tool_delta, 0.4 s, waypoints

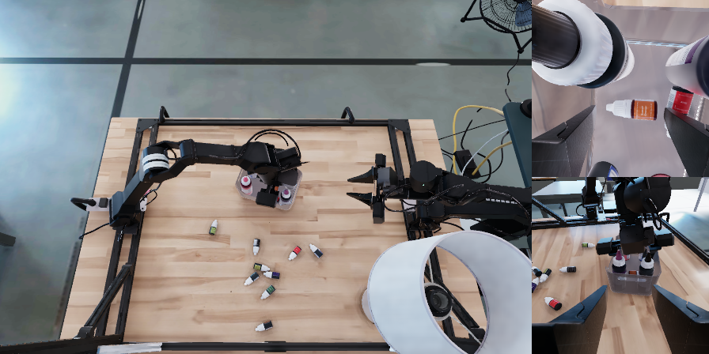R 242 817 338, -93 34 17, 18 0 98, 37. L 36 965 413, 23 97 12, -22 17 -96, 58. Camera 1006, 0 91 41, 100 0 0

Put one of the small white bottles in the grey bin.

R500500500500500500501 L501502490500501501499
